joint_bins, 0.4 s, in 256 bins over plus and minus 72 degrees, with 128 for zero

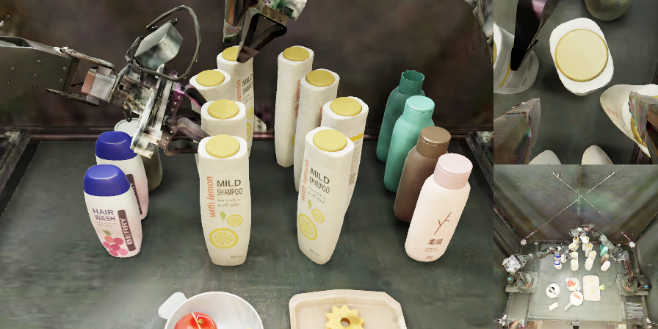R joints -44 35 -52 30 90 -58, 308 14 261, -19 51 -84, 94 33 -1, 52. L joints 42 3 32 -92 37 116, 213 37 174, -2 -90 -44, 100 -3 2, 39. Camera -303 -12 577, 75 2 -66, 1 -100 -1

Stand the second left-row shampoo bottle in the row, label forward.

128 128 128 128 128 128 253 128 128 128 126 128 130 0
